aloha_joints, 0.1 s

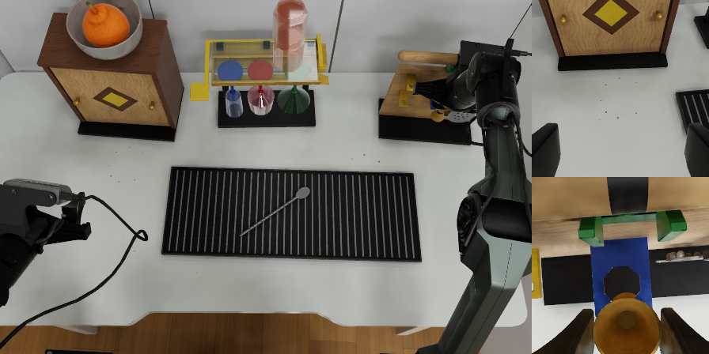R joints -10 123 -110 0 59 0, 515 -398 166, 35 -5 -94, -17 -99 -1, 35. L joints 12 49 -29 -35 25 43, 275 303 258, 81 -11 -57, -14 -99 -1, 69. Camera -2 -38 1001, 39 0 -92, 0 -100 0
[0.208, 0.862, -0.503, -0.606, 0.428, 0.755, 0.69, -0.180, 2.139, -1.917, -0.002, 1.038, 0.000, 0.36]

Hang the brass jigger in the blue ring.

[0.208, 0.862, -0.503, -0.606, 0.428, 0.755, 0.70, -0.171, 2.189, -2.011, -0.006, 1.080, 0.011, 0.29]
